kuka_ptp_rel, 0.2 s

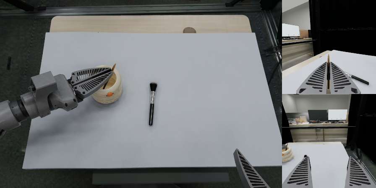R joints -128 4 9 -163 6 -16 6, 338 -267 234, 93 -2 -36, -2 -100 -1, 119. L joints -3 47 110 -56 -85 -48 -41, 597 93 120, 49 -86 -14, -87 -50 0, 5. Camera 268 15 738, 39 -3 -92, -2 -100 2

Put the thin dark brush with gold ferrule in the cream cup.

L: PTP_REL {A1 0.21, A2 -0.13, A3 -0.17, A4 0.27, A5 -0.15, A6 -0.04, A7 -0.10}
L: GRIP(30.3)
